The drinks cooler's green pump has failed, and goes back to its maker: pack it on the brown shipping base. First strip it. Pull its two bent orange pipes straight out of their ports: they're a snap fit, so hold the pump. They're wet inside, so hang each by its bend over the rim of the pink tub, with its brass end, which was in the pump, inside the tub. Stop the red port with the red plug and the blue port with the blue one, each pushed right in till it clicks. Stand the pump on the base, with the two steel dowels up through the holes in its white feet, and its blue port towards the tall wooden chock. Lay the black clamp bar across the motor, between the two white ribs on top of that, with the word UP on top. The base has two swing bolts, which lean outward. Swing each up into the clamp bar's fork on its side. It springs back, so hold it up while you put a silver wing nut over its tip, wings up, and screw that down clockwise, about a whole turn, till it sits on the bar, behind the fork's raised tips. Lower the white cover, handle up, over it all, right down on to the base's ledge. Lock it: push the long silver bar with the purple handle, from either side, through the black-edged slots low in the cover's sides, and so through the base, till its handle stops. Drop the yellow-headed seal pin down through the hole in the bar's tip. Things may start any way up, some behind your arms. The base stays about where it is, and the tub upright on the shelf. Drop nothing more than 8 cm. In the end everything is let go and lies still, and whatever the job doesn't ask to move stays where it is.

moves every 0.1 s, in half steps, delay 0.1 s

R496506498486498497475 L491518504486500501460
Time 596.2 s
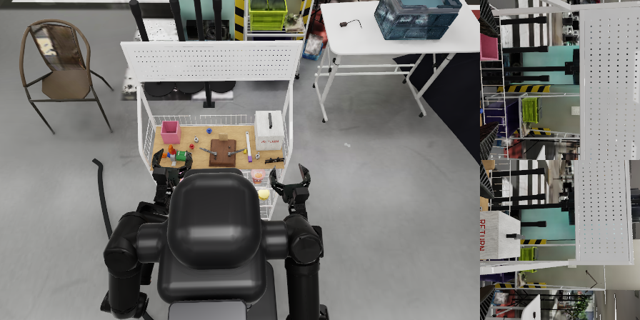C560 R549756398489500599599501511095e551746248 L436757415508503600600500492094e413761267

R495512497471496495475 L482538508469502503460
R496506495467494493479e579484505 L478534511466502504460e455508548
R496504495468494492490e594490520 L478528511468502505463e453510561
R491508495469494490500 L477532513468502505480
R492504498470494493500 L475532512468502505489
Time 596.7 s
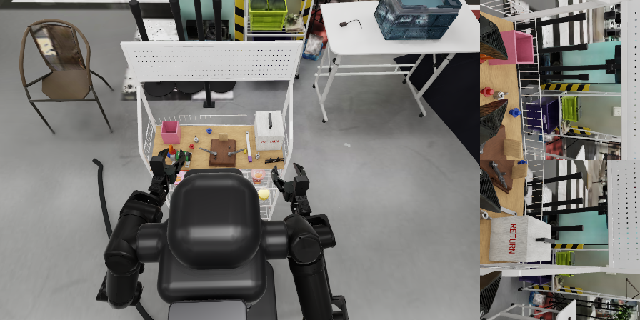C560 R548761396486529595599501514070e564745251 L432768416509532594600500490046e407763277

R493506501470494493500e551540582 L474532513468500505500
R498508504472496489500e544548606 L473530515468500505500
R496518503472496489500 L476534514467500502500e493502605
R493520505471496491500 L473536515467500502500e492494607
R492524510473496495500e515534636 L467536514468500505500
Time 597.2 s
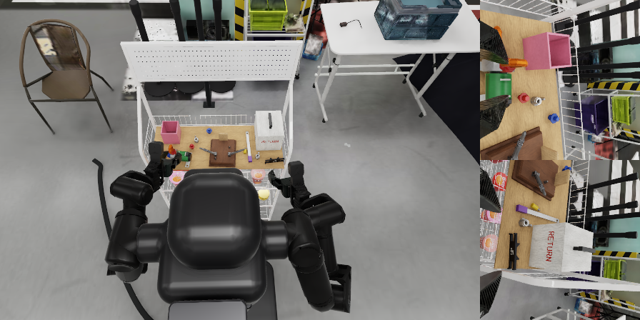C560 R545769394484558580598499520070e572756273 L427779418509561579599500488039e407766299

R496522516480498496500e566490593 L480528512473500503500
R505538507478500495500e568476562 L469528511475500504500e432462561
R498538504480498496500e556474547 L477518508486498504500e450472532
R495528502485498499500 L488508505
R494522499488498498500 L504504497
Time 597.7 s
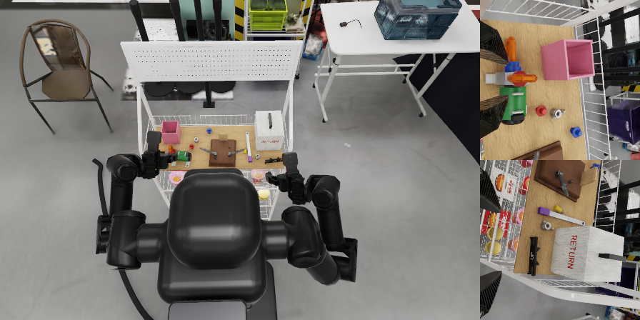C560 R543775395485572568598499522070e582756294 L423784420508574567599500488039e396759315

R496518500490498497500e549466515 L499504497
R495516502492498498500e555460512 Le460482494
R495520497491498500500 Le451476494
R494520494491498500500 L495506497
R497512501494500499500e536468513 L502506496
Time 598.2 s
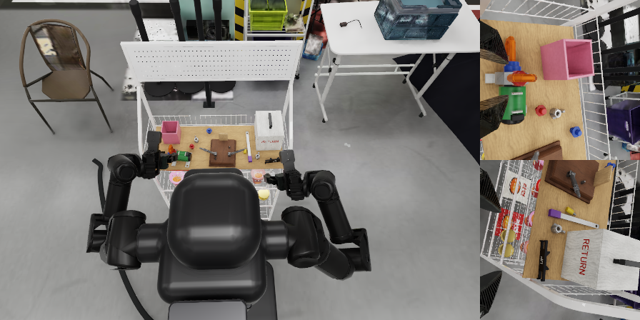C560 R542779395485577562597500523070e591750298 L423784420508574567599500488039e390757314

R497504501e534470509 Le479488497
R499504497 Le479488497
R497504496 L496504498
hold
hold
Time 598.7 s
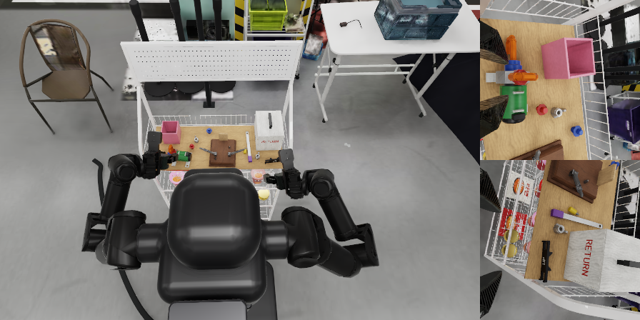C560 R541780395486579560597500523070e595746299 L423784420508574567599500488039e387755314

hold
L500522516
L501538532
L502530522e481484510
L501524519e478482511
L499526522
L501526519
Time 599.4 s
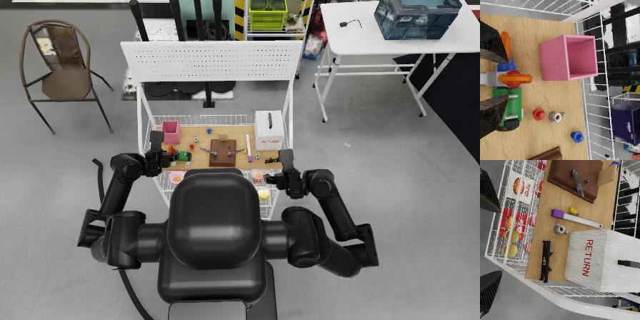C560 R541780395486579560597500523070e595746299 L423791426508574567599500488039e385753315

L500518516498500499500
L500514513
L500510513
L503512511
L503510511
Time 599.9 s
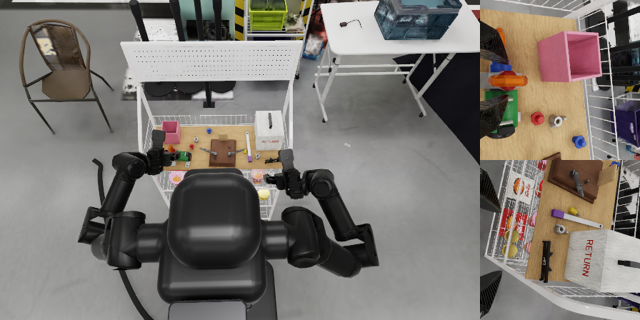C560 R541780395486579560597500523070e595746299 L423796430508575566599500488039e385752318

L504510509
L503508511
L503506506
L503500504
hold
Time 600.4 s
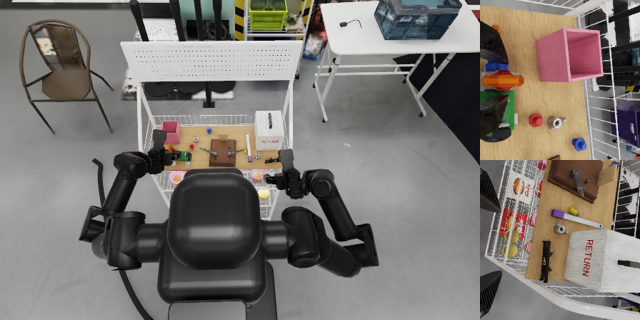C560 R541780395486579560597500523070e595746300 L423798431508575566599500488039e386752319

hold
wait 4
R470496509502486501500 L500500500500500500461
R442490518504474502500 L500500500500500500461
R446486520506476501500e517480544 L500500500500500500471
R445486522506478501500e521474541 L500500500500500500475
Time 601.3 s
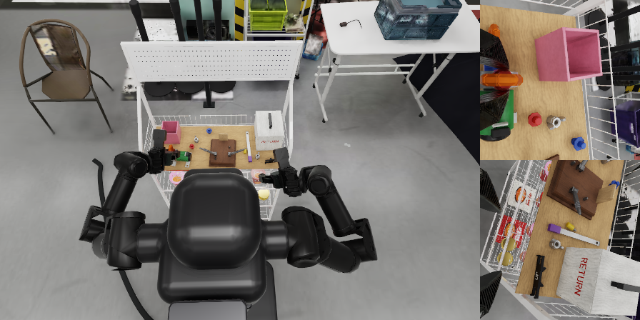C560 R534780397478578559594501534070e595746305 L423798432508575566599500488026e386752319

R435486519506472501500 L500500500500500500475
R442488518505476503500 L500500500500500500475
R444486519505476503500e503484545
R434486521505474503500e505478553
R444488519506478501500
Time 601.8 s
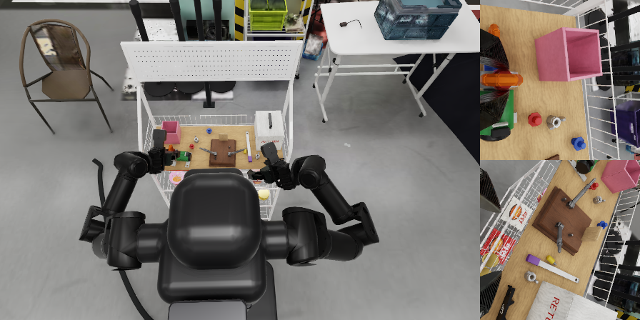C560 R519777401463574556584501554070e596742316 L423798432508575566599500488026e386752319

R442488518506476501500 L500488500
R434486521505472503500 L500474500
R442486518505476503500e495480547 L501468503
R444486519506476501500e497476546 L500452509
R444488519506476501500 L501446507
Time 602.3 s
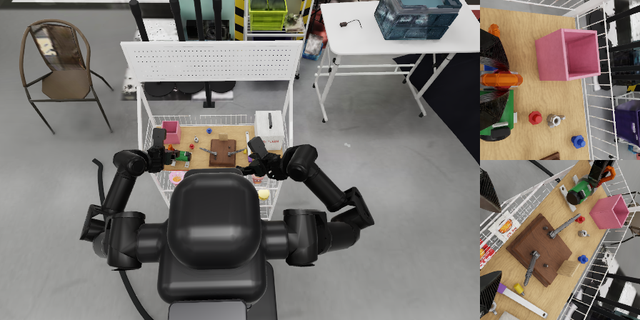C560 R503774406450571550570499571070e594739327 L424795430508576565599500488026e386752320

R445486518505478503500 L500444509
R467492510504488502500 L498464508e485484510
R475492509502490501500 L499482506e479482505
R470492509502488501500 L497494505
R471492511504488500500 L500494504
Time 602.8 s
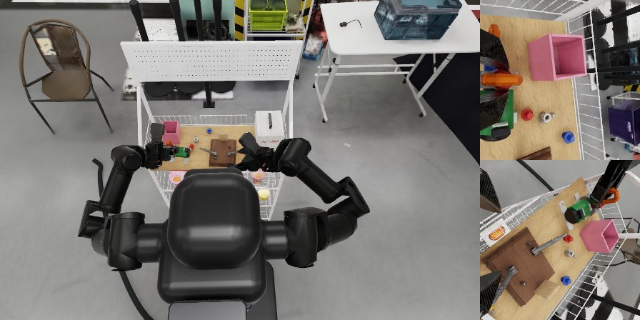C560 R493773409442569543558498581070e592737335 L424788431508575565599500488026e385750323

R475494509504490502500 L497492505
R480494507502492501500 L497492505
R485494506 L498492504
R485494506502494501500 L500492504e486488501
R485496506502494501500e498490512 L500492504e483486502
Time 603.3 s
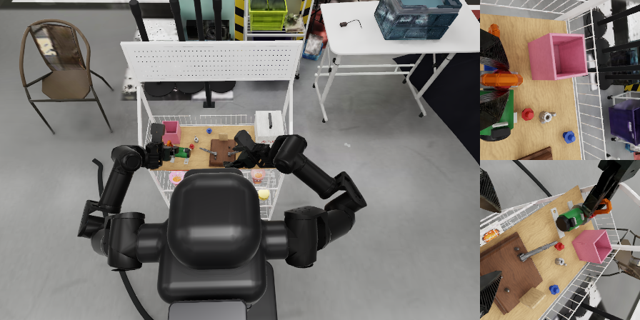C560 R488771410438567540552497585070e590736339 L424788431508575565599500488026e384750323

R487496507502494501500 L497492505
R491496504 L497492505
R498498504 L497492505
L498492504
R499496502 L498492504
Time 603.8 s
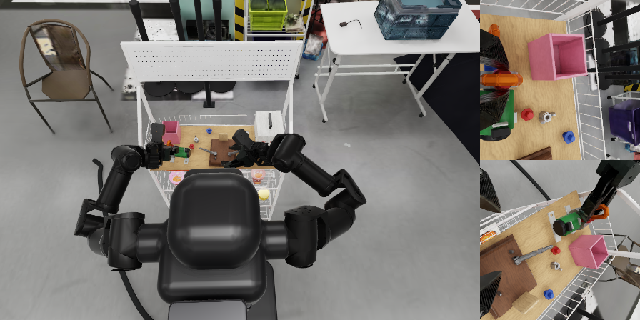C560 R486771411436567539549497587070e590734340 L424788431508575565599500488026e382748323

R498496504 L498492504
R499496502 L498492504
L500492504
L498494504
L499496502
L499496502
L501496503
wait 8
R476496507502490501500 L516478491503498499490
R454492514504482500500 L535456482
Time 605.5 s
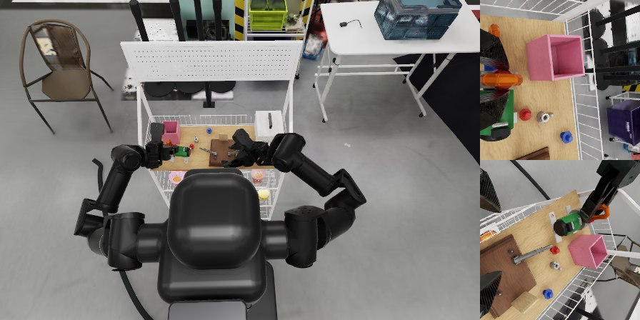C560 R485771412436567538548496588070e589734341 L424786431507575566599500489026e383748323

R454494514504482500500 L543454480504502497490
R456496514504480502500 L539452483505500498490
R452496517504478502500 L538448480505498498490
R457498513502482501500 L540456481505502498490e502498505
R457496513504482502500 L541456484505500498490e500496509
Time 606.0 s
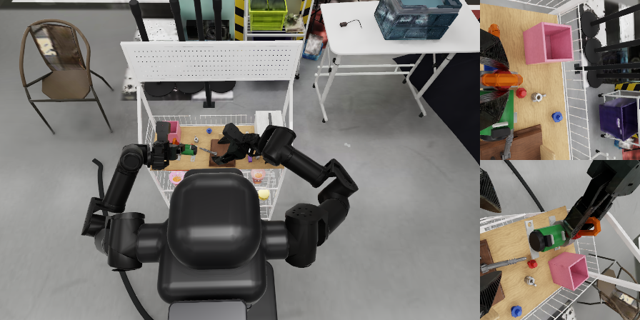C560 R472768415429564528531493595070e583731350 L434774426508572569600498490026e387751325

R455496516504480500500 L544458483504500500490
R458498514503482499500 L548462483505502498490
R476500510502490501500 L528478490
R482502508502492501500 L526488494e493490508
R480502507503492499500 L526488494503500499490e490488510
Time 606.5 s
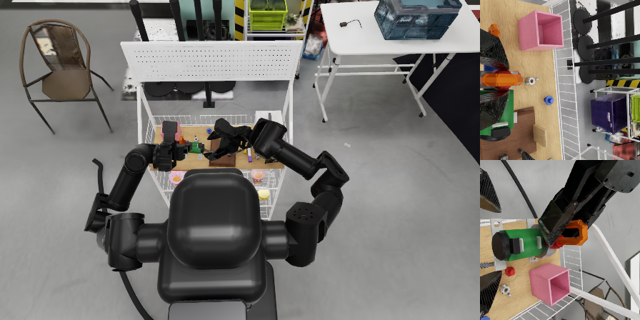C560 R463766418424562520518491598070e577728356 L443765423508570571600498491026e389751327

R478498506502492501500 L527488492
R484500505500492500500 L522492494
R490502506501494498500 L521492495
R491502504500496500500 L518494496e486486508
R491502504500496500500 L515494497502500501490e480480507
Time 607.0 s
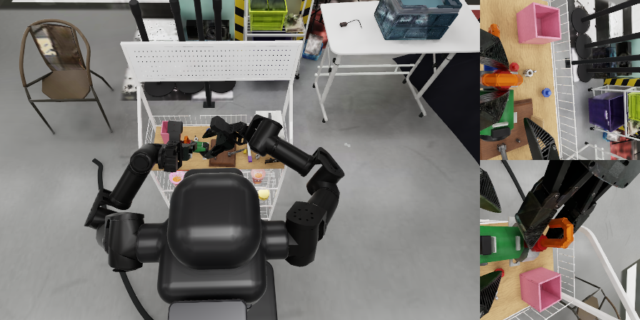C560 R458766419423562515511490599070e573727359 L448763422509569572600497491026e389749329

R489502503500494500500 L512494495
R489500503 L515494494
R494502503501498498500 L511496497
L507498499e486488501
Le484488500
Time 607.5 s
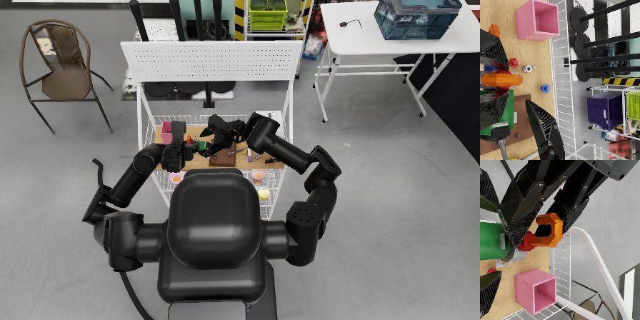C560 R456765420422562513508489599070e571727360 L451761421508568573600498491026e387747331

R503506499
R503506499
R503504499
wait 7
R486510501
R474516502
R470518500499500502500
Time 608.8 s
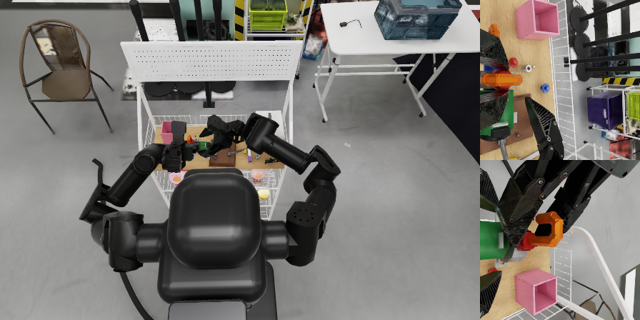C560 R455767420423562513508489599070e570727360 L451761421508568573600498491026e386746332

R478514502
R487510502
R487506502
R489508503
R487508502498502499500
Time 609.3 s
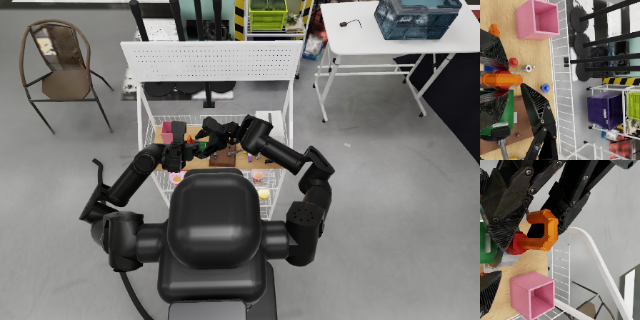C560 R450769421422562513508489599070e566729361 L451761421508568573600498491026e386746332

R487510502
R486508501
R492506502
R497502501
hold
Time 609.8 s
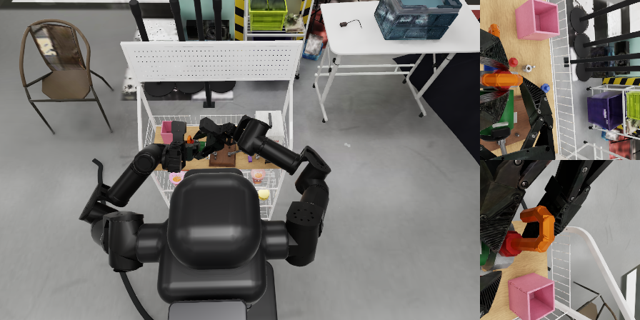C560 R448771421423562513509490599070e564729362 L451761421508568573600498491026e386746332

hold
hold
R497500501500500500460
R497500501500500500460
R500500500500500500460
R498498499499500502460
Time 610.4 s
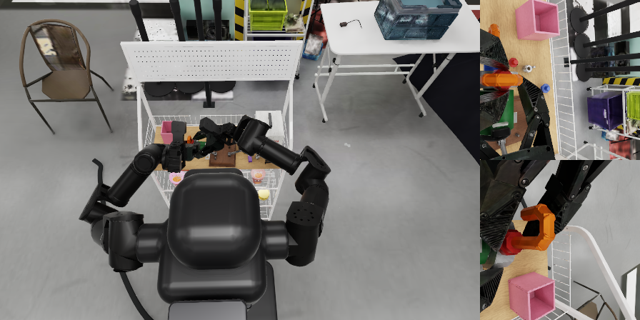C560 R448772421423562513509490599060e564729362 L451761421508568573600498491026e386746332

R498498499499500502460
R498500499500500500460
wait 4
L500500500501500498516
L500500500501500498516
L500500500500500500514
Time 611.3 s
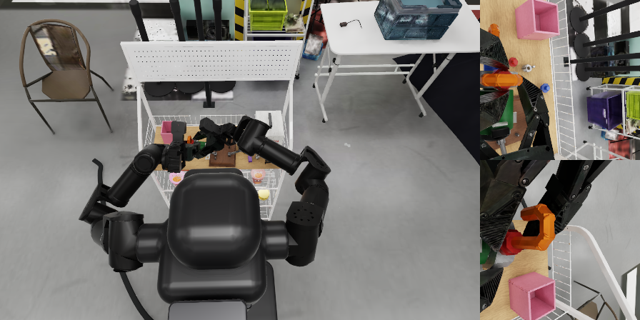C560 R448772421423562513509490599060e564729362 L451761421509568573600497491030e386746331

R497492501 L499506497499500502507
R499492502 L499506497
R499492502 L499506497
R499494502 L498506499
R499494502 L498506499
R499494502 L498506499
R499494502 L499506497
R499496502 L495488479
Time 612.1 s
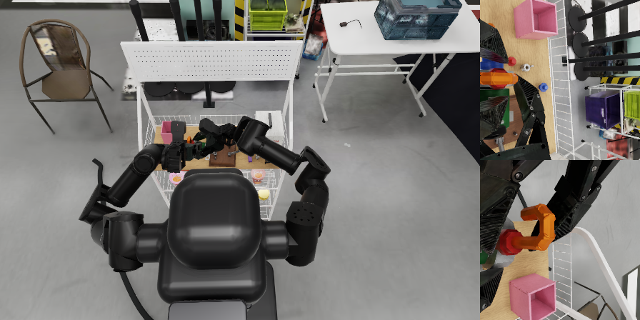C560 R448772421423562513509490599060e564729362 L451761421509567573600497491041e385745331

L494470460
L494458456
L494458456500504500500e448450499
L494470474501520503500e435432499
L496482491502534505500
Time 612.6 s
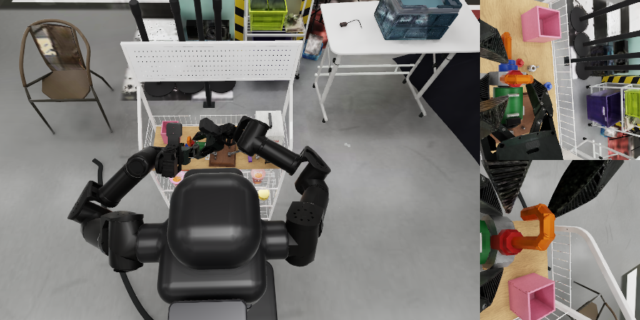C560 R447772421423562513509490599060e564729362 L451753412512568572599497487041e378739331

L491490500501538507500
L488490505501536507500
L487492507501534507500e472456501
L487492507499536506500e480462503
L485492507499536506500
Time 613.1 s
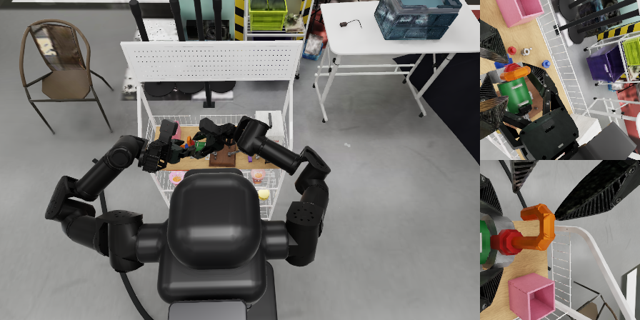C560 R447772421423562513509490599060e564729362 L450750411533569565588501453041e368727330

L485490510501534507500
L489490508501534507500
L493490505500536504500e486468504
L492490507500536504500e473450492
L489494503499538506500
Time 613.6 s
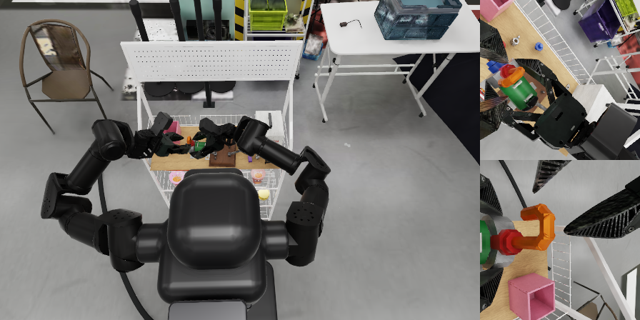C560 R447772421423562513509490599060e564729362 L448748413549570551568505427041e366721332

L493496501499540506500
L492496502499538506500
L492498502499536506500
L490498506499536506500
L490500506499536506500
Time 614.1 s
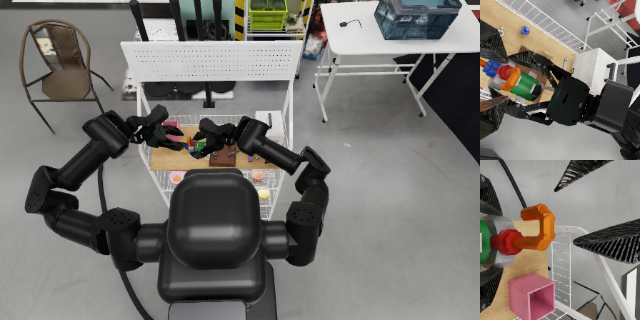C560 R447772421423562513509490599060e564729362 L447745413561573531537508407041e362711331

L489500508499536506500
L489498508497536505500
L490496510498534504500
L489496512500534504500
L490496510499536506500
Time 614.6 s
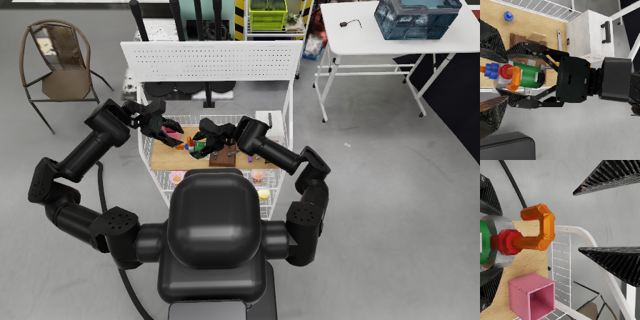C560 R447772421423562513509490599060e564729362 L445744414564576508502509400041e364708336

L493498508498518504500
L495502509
L496502503
hold
hold
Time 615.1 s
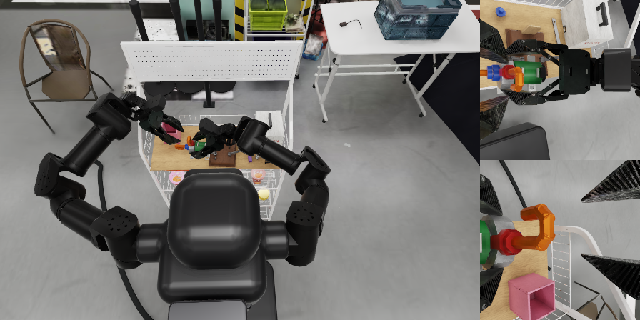C560 R447772421423562513509490599060e564729362 L445744415563578500489509401041e367708340

hold
L511516501501500498511
L521526500499498497511
L523530495496500498509
L518524496
L511516497
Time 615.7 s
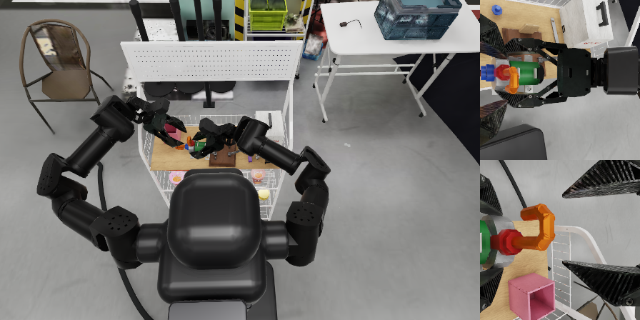C560 R447772421423562513509490599060e564729362 L448747415564577500490509401051e368709341

L510514499
L512514500
L511516497
L510516499
L510516499
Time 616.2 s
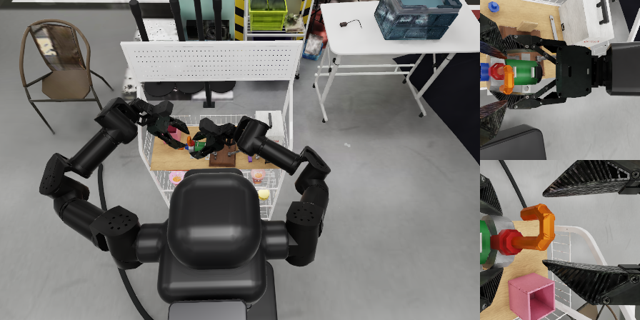C560 R447772421423562513509490599060e564729362 L450750415564577500490509401052e369711341

L508514498
L505508498
L503504499
hold
hold
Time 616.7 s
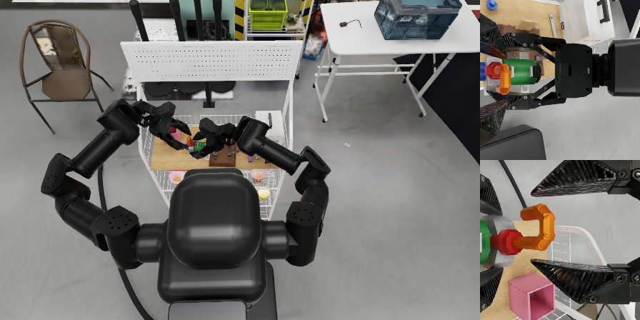C560 R447772421423562513509490599060e564729362 L452752415564577500490508401052e369711341

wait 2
L500502500500500500460
L500502500500500500460
L500502500500500500460
L500502500500500500466
L500500500500500500466
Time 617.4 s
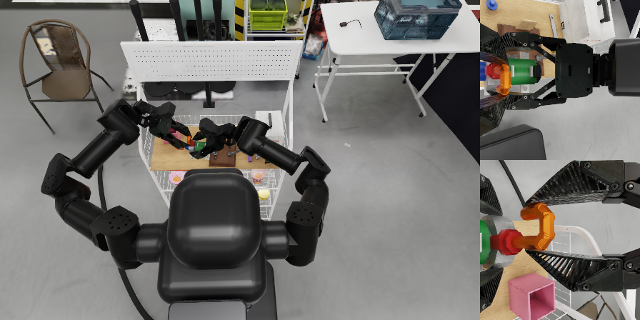C560 R448772421423562513509490599060e564729362 L452752415564577500490508401035e369712341

L500500500500500500466
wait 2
L500496500
L500492500
L500488500
L501484498
L501478498
L502474496
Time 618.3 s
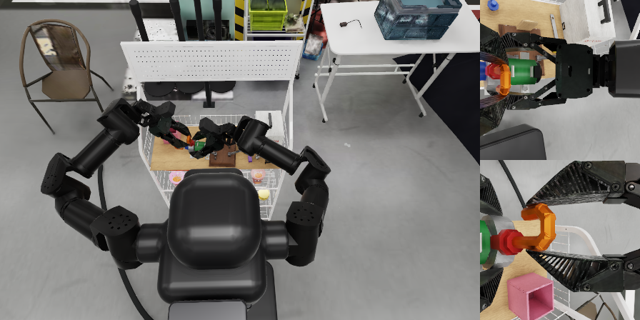C560 R447771421422562513509490599060e564729362 L451751415564577500491508401035e369711342

R504506500 L502464496
R504508500 L502456496
R505508503 L504466497
L500490500
L498496499
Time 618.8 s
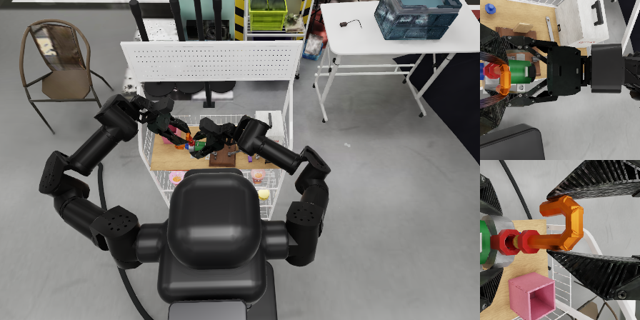C560 R448772421423562513509490599060e564729362 L451745415564577500490509401035e369709342

L498496499
L498496499
L500496500
L500496500
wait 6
L487488520500498500490
L476478539500496500490
R507496499516504500490 L475494550500480500490
R515490501530508500490 L479516548498466499490
R516488495532508499490 L481526540498462499490
